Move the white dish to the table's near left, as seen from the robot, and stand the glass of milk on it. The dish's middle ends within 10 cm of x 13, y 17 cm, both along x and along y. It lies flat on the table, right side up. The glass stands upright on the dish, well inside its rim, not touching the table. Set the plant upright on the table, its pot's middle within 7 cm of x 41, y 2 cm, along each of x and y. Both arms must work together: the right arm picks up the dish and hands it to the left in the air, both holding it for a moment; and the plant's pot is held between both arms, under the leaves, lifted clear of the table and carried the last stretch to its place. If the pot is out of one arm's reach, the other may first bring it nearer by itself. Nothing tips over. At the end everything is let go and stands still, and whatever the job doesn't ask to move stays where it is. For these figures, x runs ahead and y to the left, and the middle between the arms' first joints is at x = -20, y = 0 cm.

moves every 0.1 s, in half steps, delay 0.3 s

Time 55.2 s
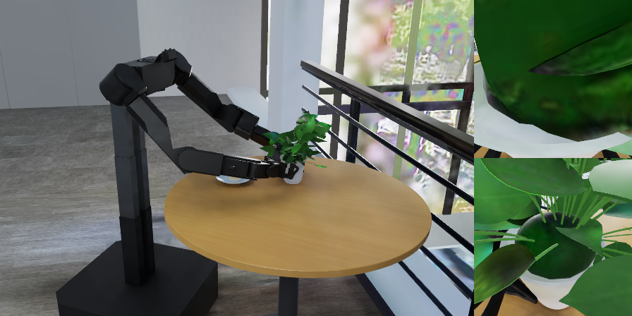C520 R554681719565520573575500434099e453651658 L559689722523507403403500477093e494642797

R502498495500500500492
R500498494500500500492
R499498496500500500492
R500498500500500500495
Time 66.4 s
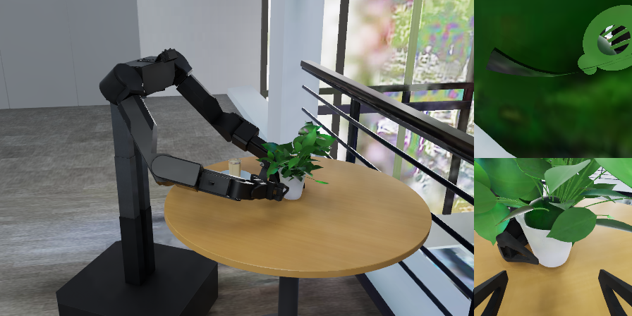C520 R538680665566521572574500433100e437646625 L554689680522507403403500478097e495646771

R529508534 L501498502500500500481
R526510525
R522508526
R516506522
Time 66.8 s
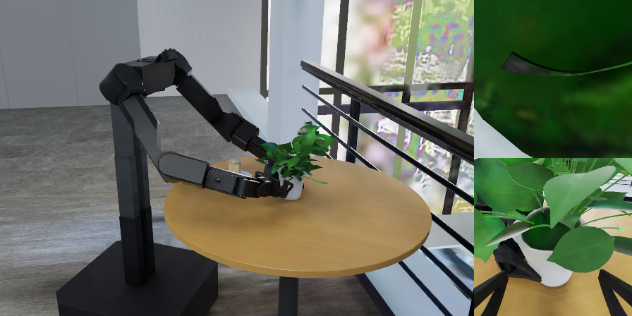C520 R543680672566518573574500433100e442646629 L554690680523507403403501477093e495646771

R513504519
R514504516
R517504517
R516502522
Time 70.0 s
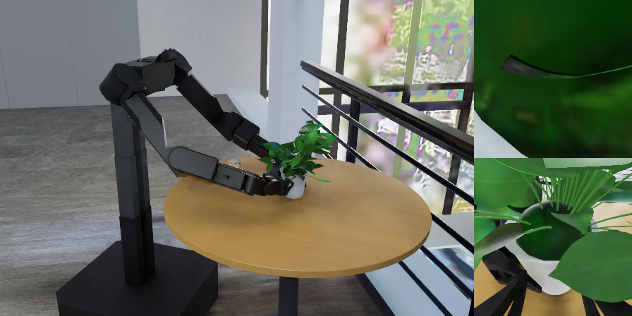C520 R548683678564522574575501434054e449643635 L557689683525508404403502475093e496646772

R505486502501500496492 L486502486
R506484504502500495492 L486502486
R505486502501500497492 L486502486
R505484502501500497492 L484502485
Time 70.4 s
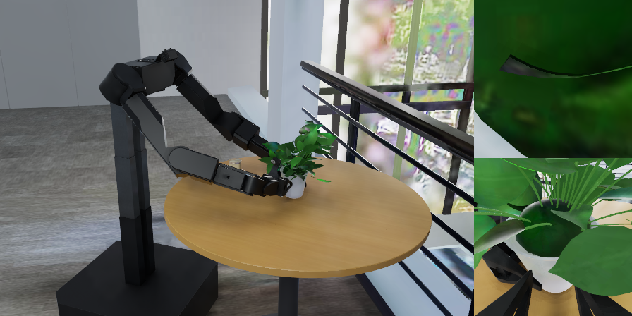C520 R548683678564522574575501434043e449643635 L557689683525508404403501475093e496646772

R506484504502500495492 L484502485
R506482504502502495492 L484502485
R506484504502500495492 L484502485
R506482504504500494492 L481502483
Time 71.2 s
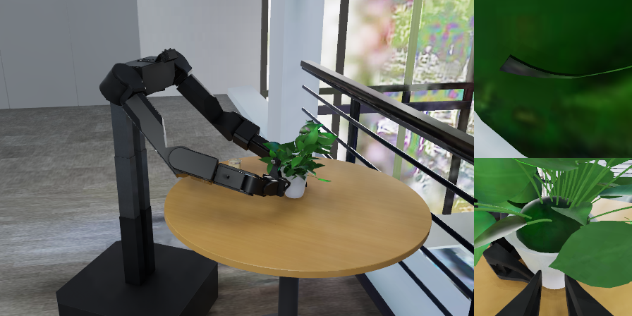C520 R548683678564523573575501434023e449643634 L557689684526508404403502474093e496646773

R508484504503502497493 L480502480
R506484504503500497495 L480502480
R503482508505500496495 L482502481
R503484509505498496495 L482502481
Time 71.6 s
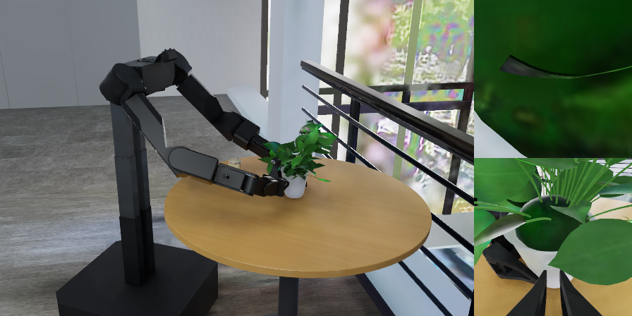C520 R548684678564523573575501434012e449643634 L557689684526508404403502474093e496646773

R503484508 L482502481
R502486510 L482502481
R502486510 L484500480
R503486509 L484500480
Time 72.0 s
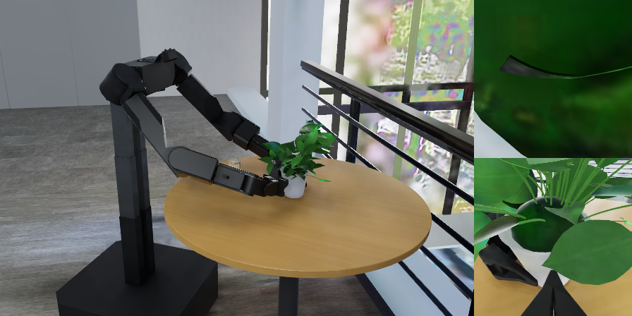C520 R549683677565523573574501433000e449643634 L557689684525508404403501475093e496646773

R503486509 L484500480
R503486509 L484500480
R503486509 L485500482
R503488509 L484500480
R503488509 L484500480
R503488509 L484500480
R503488509 L484500480
R503488509 L484500480
R503488509 L484500480
R503488509 L484500480
R501488508501498497540 L485500482
R500488506501498497540 L484500480
R499488504501500497540 L484500480
R493494511501496497540 L487500481
R491500516502496499540 L488500483
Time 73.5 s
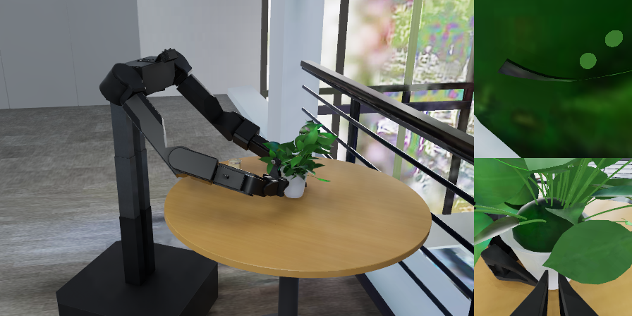C520 R549683676565522572574501433020e449643634 L557689684525507403403501475093e496646773

R490508519501494502540 L488500485
R490514514499498503527 L491500488
R490520508499498504514 L494500489
R490520502
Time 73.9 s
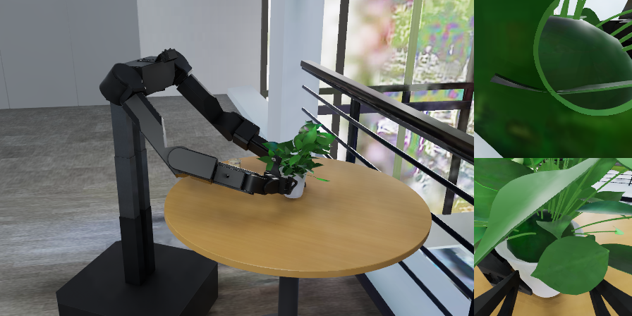C520 R550679676566519573574499433079e449642633 L556689683524507403403501476093e496646772

R489526500498500505500
R492524496498502505500 L503500503
R492524496 L503500503
R494516496 L503500503
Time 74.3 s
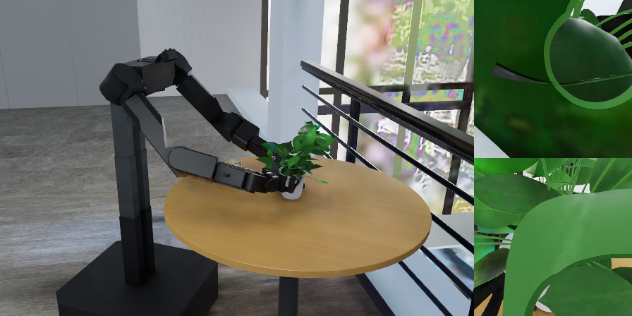C520 R549678678565518574575499434099e449642634 L554690681523507403403501477093e495646771

R494518496 L503500503
R494516496 L503500503
R494516496 L503500503
R494516496 L503500503
R494514496
R495514498 L503500503
R495512498
R495510498
R495510498
R495508498
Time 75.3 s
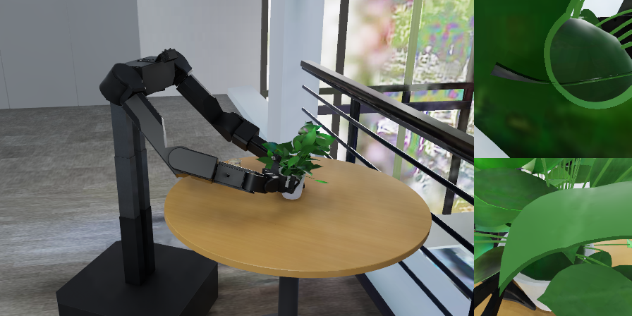C520 R549678678565519574575499434100e449643634 L554690681523507403403501477093e495646771

R497506499 L503500503
L504500505
L504500505
L504500505
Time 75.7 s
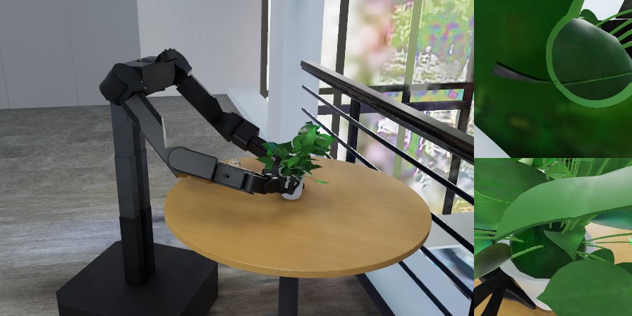C520 R549679678565519573575500433100e449643634 L554690681523507403403501477093e495646771

L503500503
R496498506 L503500503
R493498511 L503498503
R494494513 L501500504
R502490512 L501500504
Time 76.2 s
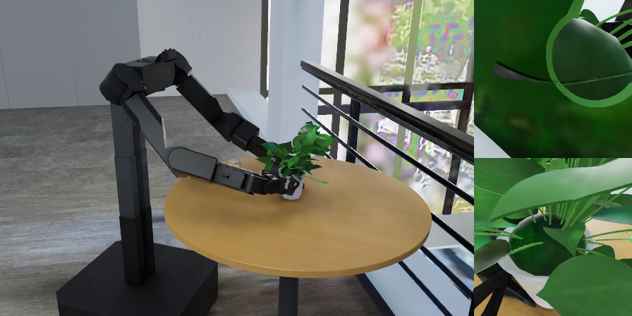C520 R549680677565520573575500433100e449643634 L554690681523507403403501477093e495646771

R512486510 L501502504
R516486515 L501502504
R516488515 L501502504
R512492517
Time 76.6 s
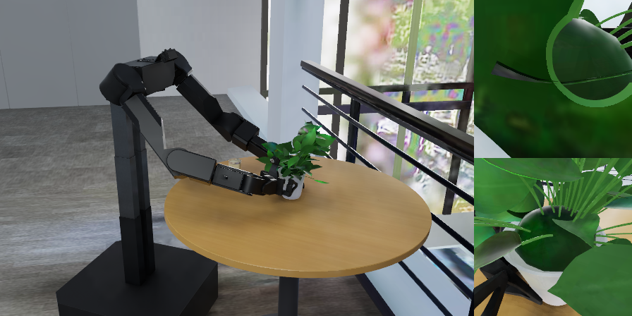C520 R548682679565521573575501434100e448644635 L554690681523507403403501477093e495646771

R511490517499498498495
R509488518499498498495
R507490512497498499492
R507490508499498498492
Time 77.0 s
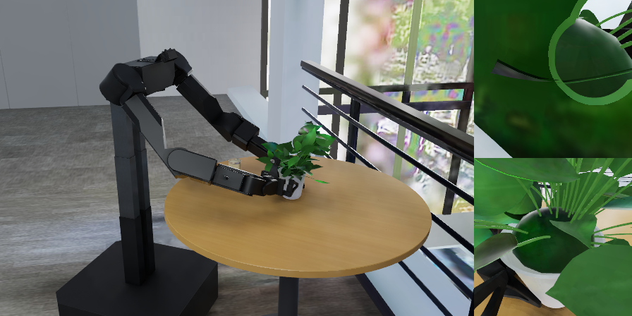C520 R549682679566519573574501433099e448644635 L554690681523507403403501477093e495646771

R507490508499498498492
R505492507499498498495
R505490509499498498495
R505492507
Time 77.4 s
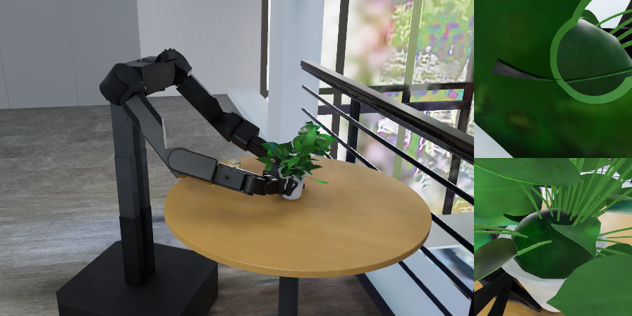C520 R549682680566520573574501433089e449644636 L554690681523507403403501477093e495646771

R505490507499498498506
R505492507
R505492507
R502492506
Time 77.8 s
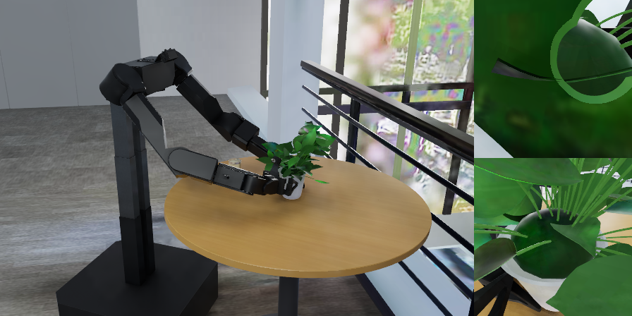C520 R549682680566520573574501433088e449644636 L554690681523507403403501477093e495646771

R501494504
R501492504
R501494504
R501494504
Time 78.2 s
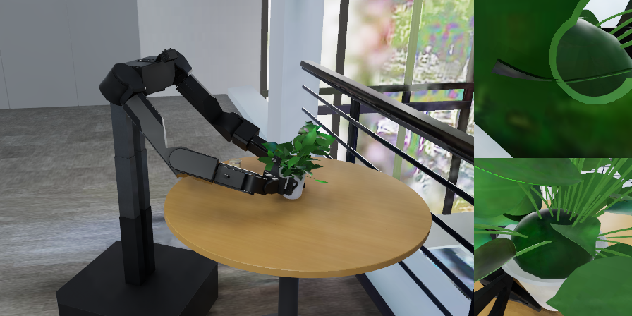C520 R549682680565521573574501433088e449644636 L555690681523507403403501477093e495646772

R501494504
R501494502
R501494502
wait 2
R501478502 L499480498
R501460502 L499462498
R497446499505500496500 L498444494
R498438494506502494500 L497436491496502495490
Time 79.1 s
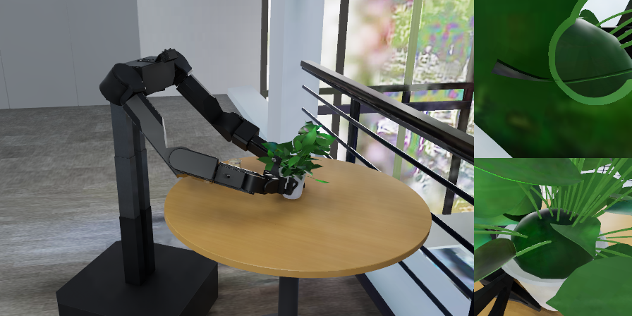C520 R550682681565523573574500433088e449644636 L555690682524508403403500476093e495646772

R491444486506504494500 L491442482496504495490
R484454480506506494500 L482454475496506495490
R472470463507510495500 L470470458497510497490
R465482455505512496500 L463482450495512498490
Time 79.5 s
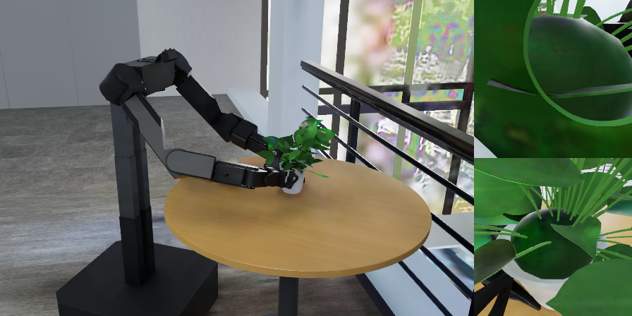C520 R549675681565525572574500433088e446645634 L555683682523509403403499476093e493648776

R472490459505508496500 L470490451497510499490
R475492460503508497500 L471494455499510498490
R479492465503508497500 L476496462499508498490
R476494464503510497500 L472496459499510498490
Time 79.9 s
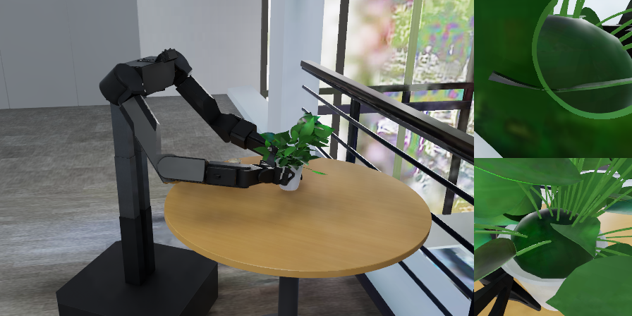C520 R545671676569523569571500429088e439650632 L550679677518508402402500481093e492649776

R479496465504508499500 L474496458500508500490
R486492473504506499500 L484494468500506500490
R491496476503504497500 L487496471
R492502479503504497500 L489502474499506498490
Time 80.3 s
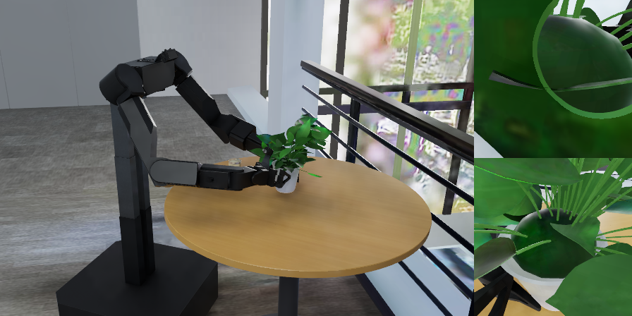C520 R541672672571523566568500427088e433652630 L547679673515507401401500485093e492649773

R491508480 L487510475501506497490
R489512481502504499500 L487514475
R490512478 L485512476
R493508481 L487506477
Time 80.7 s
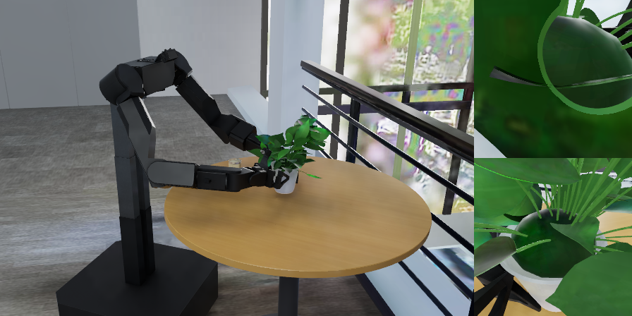C520 R540672670573522565567500426088e431653629 L545679671513506401401500487093e493649771

R495502485 L491502480
R497502486 L491502482
R497502486 L491502482
R497502486 L491502482
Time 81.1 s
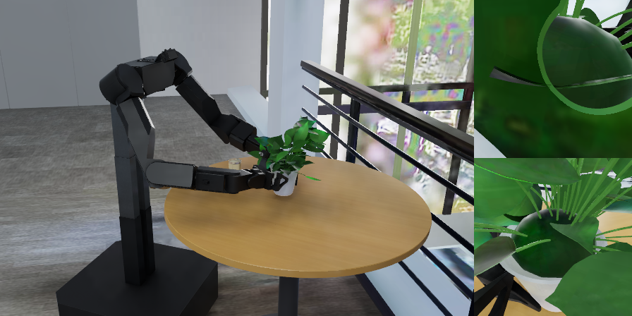C520 R539673669573521565567500425088e430653629 L545681670512506401401500488093e493649770

R497502486 L491502482
R498502488 L492500484
R498500494 L494500489
L495498493
L496498495
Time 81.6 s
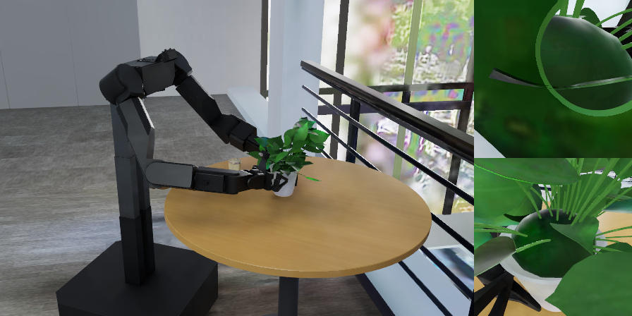C520 R539673668573521565566500425088e430653629 L544681668512506401401500488093e493648769

L497498497
L499496496
L497496497
L497498497
L499498496
L499496496
L497498497
L497498497
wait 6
R501512502 L497512497
R501524502 L497524497
R501528502 L497528497
R501530504 L496528501
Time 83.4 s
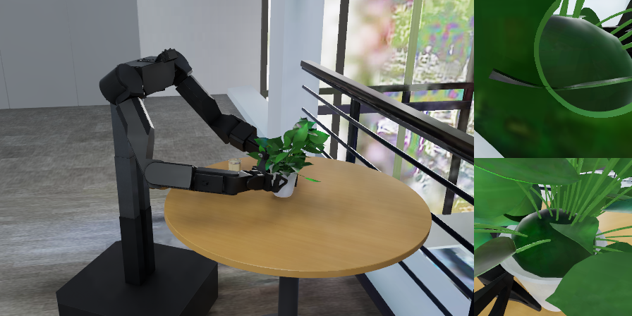C520 R539674668574521564566500425087e429653629 L544681668511506401401501489093e494648768

R502526506 L499526503
R502526506 L499524503
R503520508 L499520504
R503518509 L499518504
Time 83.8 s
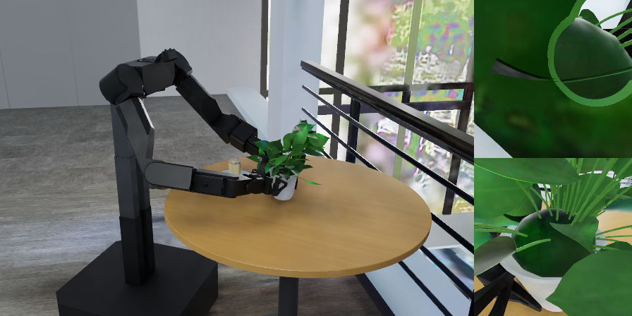C520 R538677667574520564565500424087e429653629 L544685667511505401401501489093e494647766

R505520509 L499518504
R505518507 L499518504
R505514507 L501512504
R506510504 L501510502
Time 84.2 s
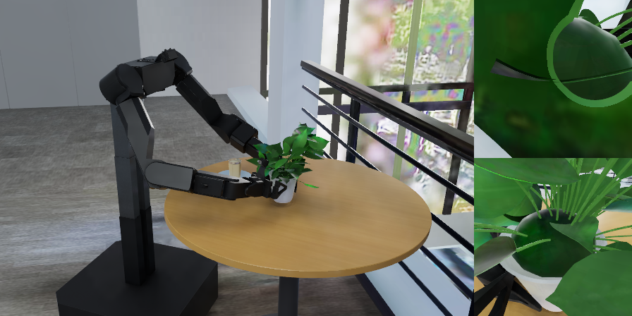C520 R538680667574520564565500424087e429654629 L544688667511506401401501489093e495646764

R506506506498500501514 L501506502
R506504506496500501513 L501504504
R504506505496498501509 L502502506
R497512499 L505502507
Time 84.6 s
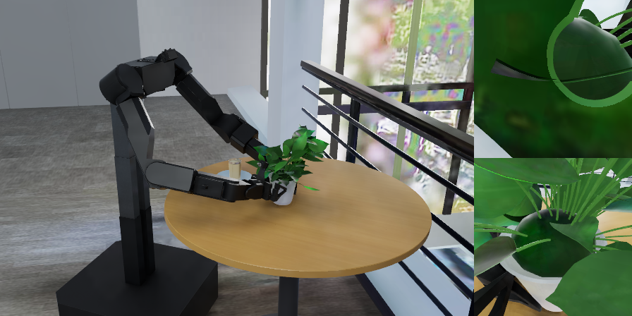C520 R538682667574519564565501424089e430654629 L543690667511506401401501489093e495645762

R497514499495500504500 L505500507
R499512496 L505502507
R499510498 L505500507501500502514
R499510498 L506500506501500502509
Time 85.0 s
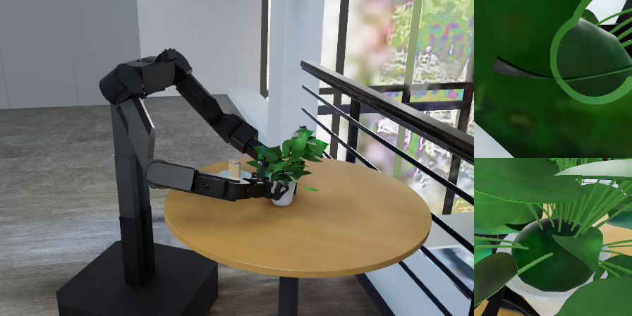C520 R539680668575518564565501424099e430654630 L543690666510506401401501490093e495645762

R497508499 L506502506500498500508
R497510497 L509502507
R497508497 L507500508
R497508497 L505500509
